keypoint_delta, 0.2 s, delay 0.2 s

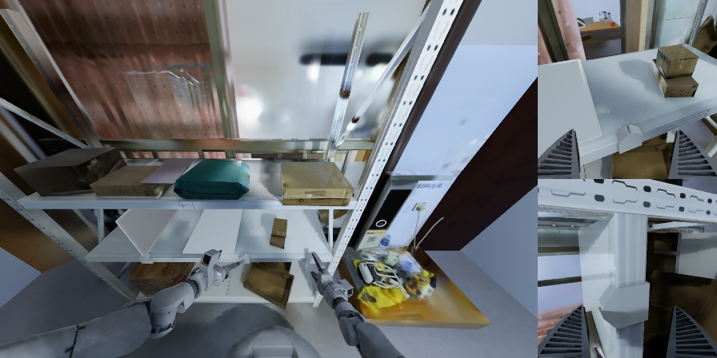R 250 842 449, -14 44 89, 0 90 -44, 105. L -175 704 403, 30 58 76, 93 0 -37, 117. Base. Camera 838, 0 54 84, 100 -1 0

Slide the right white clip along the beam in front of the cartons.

R499506523500496502500504498 L500500500504500498496500502
